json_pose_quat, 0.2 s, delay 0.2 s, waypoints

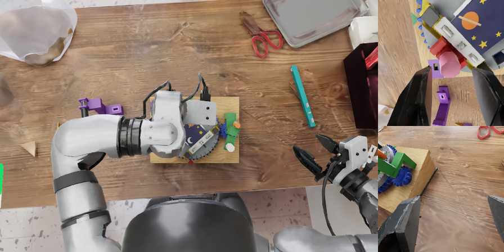R 199 -268 142, 76 46 -45, 39 -89 -25, 65. L 287 35 140, 24 -1 -97, -96 11 -24, 40. Camera 106 9 737, 24 -1 -97, -5 -100 0
{"right": {"position": [0.199, -0.268, 0.142], "rotation": [0.211, -0.844, -0.109, -0.480], "gripper": 0.065}, "left": {"position": [0.287, 0.035, 0.140], "rotation": [0.087, -0.663, 0.739, -0.085], "gripper": 0.040}}

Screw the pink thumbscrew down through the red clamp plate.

{"right": {"position": [0.200, -0.267, 0.141], "rotation": [0.213, -0.844, -0.109, -0.480], "gripper": 0.067}, "left": {"position": [0.292, 0.035, 0.132], "rotation": [0.090, -0.663, 0.737, -0.091], "gripper": 0.041}}
